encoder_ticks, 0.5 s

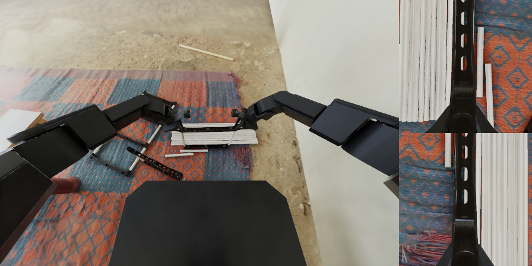R joints -48 34 69 -64 -27 56 25, 560 -166 228, 3 45 -89, 100 1 4, 18. L joints 46 -30 -68 67 33 -50 -36, 553 118 226, 4 -44 -90, -100 -3 -3, 18. Torso joints 317. Base. Camera 217 24 771, 49 0 -87, 0 -100 0
1497,2438,2837,1319,1744,2684,2328,18,2570,1704,1280,2811,2424,1477,1637,18,317,0,0,2048

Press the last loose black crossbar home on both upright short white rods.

1498,2434,2846,1327,1735,2696,2328,0,2569,1703,1273,2807,2425,1464,1643,0,317,0,0,2048
